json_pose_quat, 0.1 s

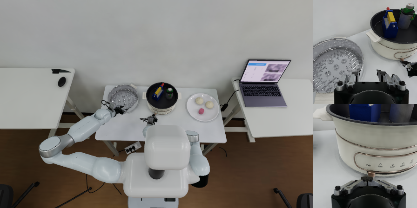R 598 15 20, 81 -13 -57, -17 -99 -1, 0. L 548 252 233, 59 -36 -72, -52 -86 0, 39. Camera -128 10 1465, 50 -1 -86, 0 -100 1
{"right": {"position": [0.598, 0.015, 0.020], "rotation": [0.035, 0.883, -0.079, 0.460], "gripper": 0.000}, "left": {"position": [0.548, 0.252, 0.233], "rotation": [0.099, 0.893, -0.250, 0.360], "gripper": 0.039}}

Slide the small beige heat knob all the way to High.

{"right": {"position": [0.588, -0.024, 0.017], "rotation": [0.020, 0.886, -0.043, 0.462]}, "left": {"rotation": [0.099, 0.894, -0.249, 0.360], "gripper": 0.040}}
